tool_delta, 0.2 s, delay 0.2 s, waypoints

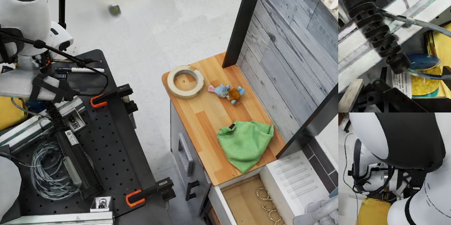R -326 740 421, -23 97 -6, -97 -24 -4, 80. Camera 923, 0 89 46, 100 0 0

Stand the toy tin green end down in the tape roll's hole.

R500499501499501499447
